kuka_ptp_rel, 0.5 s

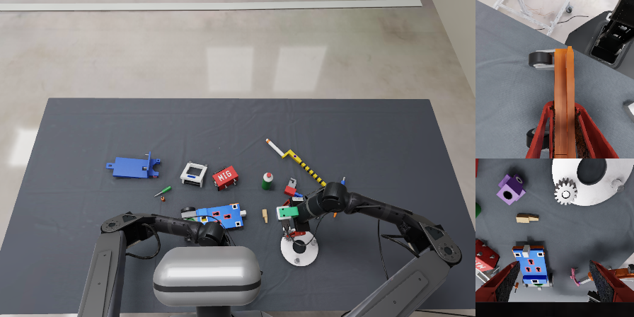R joints 33 119 -52 3 -63 -31, 351 -222 165, -2 45 -89, -99 -10 -3, 89. L joints -12 170 -62 9 71 49, 183 -57 78, -45 -35 -82, -49 87 -10, 16. Camera 65 -30 1208, 45 -3 -89, -3 -100 2

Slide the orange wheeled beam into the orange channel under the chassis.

R: PTP_REL {A1 -2.78, A2 -5.62, A3 7.28, A4 -4.83, A5 8.82, A6 6.90}
R: GRIP(70.8)
L: PTP_REL {A1 0.36, A2 -3.30, A3 -0.34, A4 -3.19, A5 -7.42, A6 -1.64}
L: GRIP(0.0)
